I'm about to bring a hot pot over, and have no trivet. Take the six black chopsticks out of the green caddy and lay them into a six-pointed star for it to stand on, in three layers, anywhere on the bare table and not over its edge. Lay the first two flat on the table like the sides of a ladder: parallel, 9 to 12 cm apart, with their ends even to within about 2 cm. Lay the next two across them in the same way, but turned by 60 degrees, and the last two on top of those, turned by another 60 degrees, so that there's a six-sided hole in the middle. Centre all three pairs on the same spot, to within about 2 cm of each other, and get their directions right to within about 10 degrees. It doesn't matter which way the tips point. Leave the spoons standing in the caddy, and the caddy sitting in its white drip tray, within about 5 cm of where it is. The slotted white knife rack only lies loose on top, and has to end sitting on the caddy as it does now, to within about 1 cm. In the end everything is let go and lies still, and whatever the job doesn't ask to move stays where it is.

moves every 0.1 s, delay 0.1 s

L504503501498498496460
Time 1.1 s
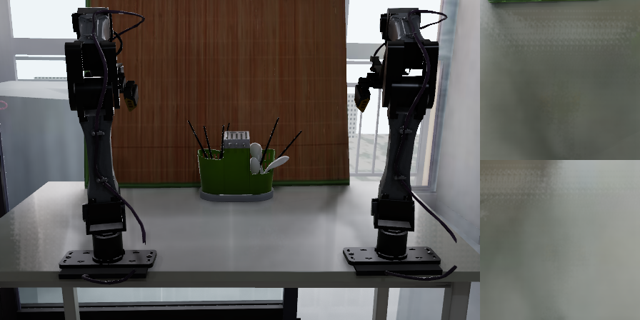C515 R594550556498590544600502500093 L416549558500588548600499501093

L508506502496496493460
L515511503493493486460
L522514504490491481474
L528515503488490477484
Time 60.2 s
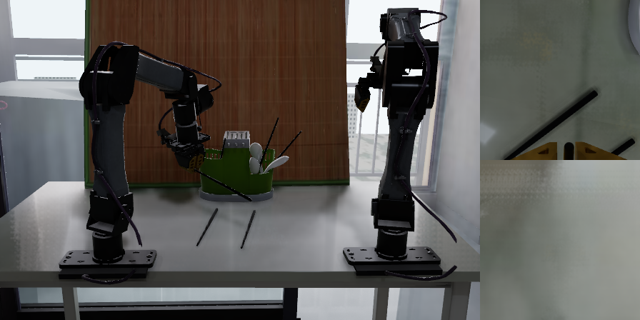C515 R594550556498590544600502500093 L468594557507598516571483569005

L496523466488497499495
L496523467489497499495
L496525467489496499495
L494531463487496500495
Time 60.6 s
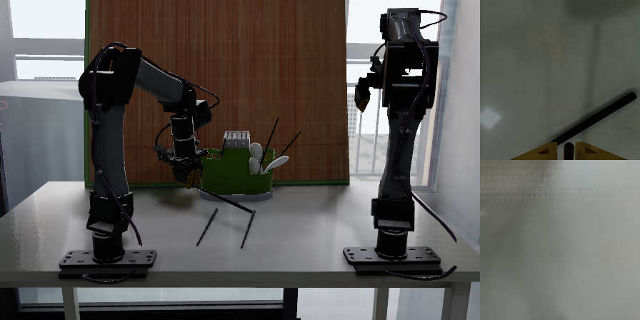C515 R594550556498590544600502500093 L466603551507599509567489573005

L495523468488497500495
L497520474490498500495
L498520477492498500495
L497523476491498501495
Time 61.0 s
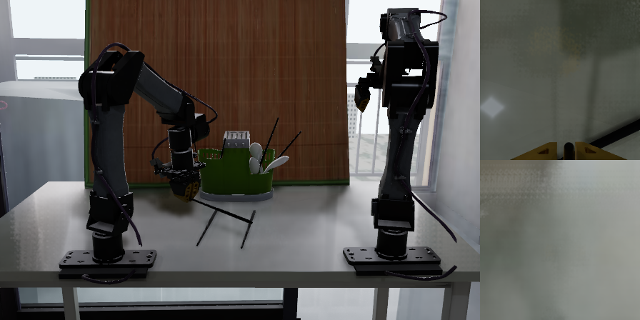C515 R594550556498590544600502500093 L465610547508600505565491576005

L496522476490499501495
L497519478490499501495
L497517478491500502495
L496516478491500502495
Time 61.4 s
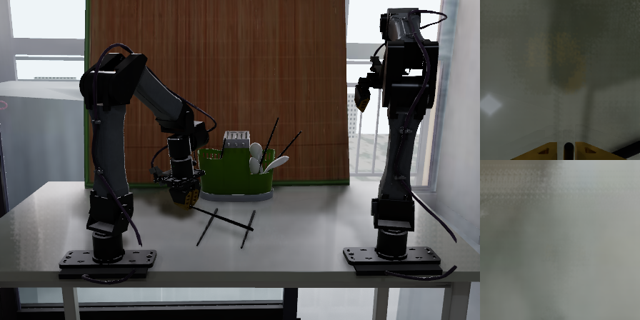C515 R594550556498590544600502500093 L465615546508600503564492577005

L495515477490500502495
L495515477490500502495
L495515476490500502495
L495512476490500502495
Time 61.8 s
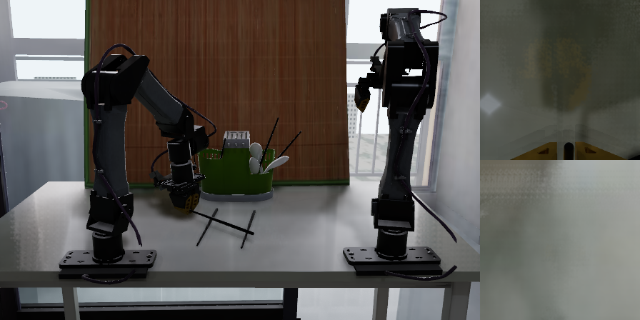C515 R594550556498590544600502500093 L465617545509600503564492577005

L495510477490500503495
L495508478490500503495
L495507478490500503495
L495506478491500503495
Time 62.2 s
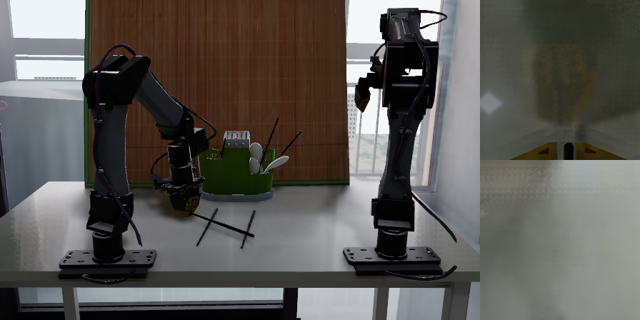C515 R594550556498590544600502500093 L465618545509600502563493577005

L495505478491500502495
L495505479491501503495
L495504482492501503495
L495502486494500502495
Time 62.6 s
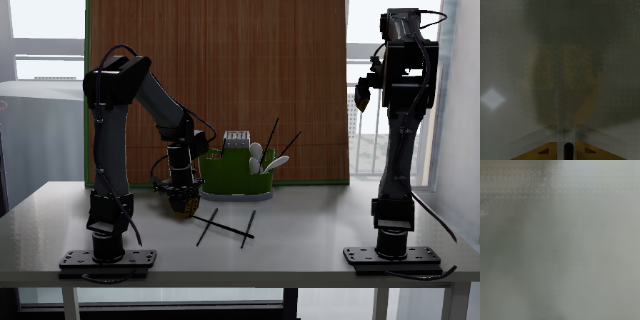C515 R594550556498590544600502500093 L465619542508600498563496577005

L496501490496500502495
L497500494
L499499498
hold
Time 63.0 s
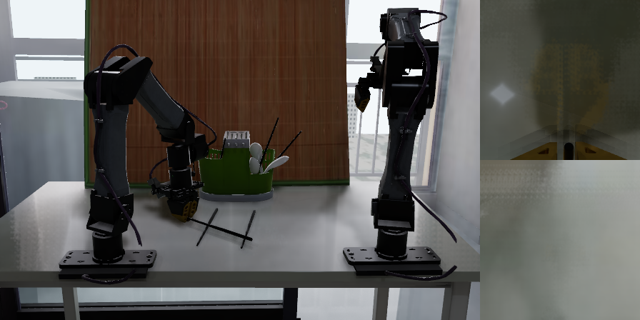C515 R594550556498590544600502500093 L464620540506600494563501577005

hold
L500499502
L500499502
L500499502
L500499502
L500499502
L500499502
L500499502
L501498502501500499523
L501497502501500499523
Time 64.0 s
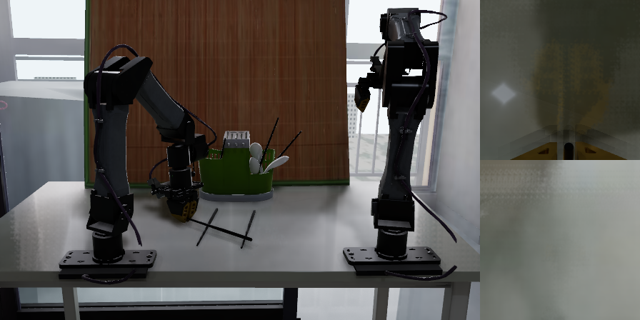C515 R594550556498590544600502500093 L464620539506600494563501577010

L501489501500500500517
L501482501
L500470505504503500500
L500461509509506500500
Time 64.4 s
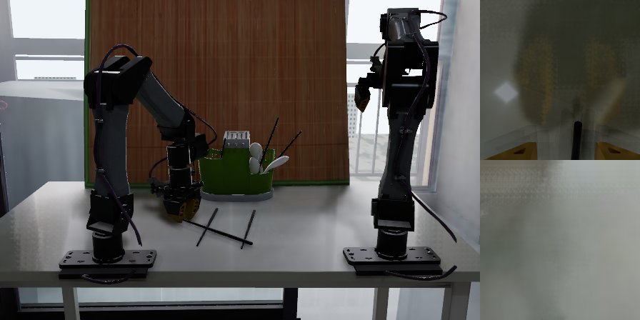C515 R594550556498590544600502500093 L464618539505600493563502577027

L499462512515512501500
L498467514519516503500
L496476516521519505500
L495481519522520506500
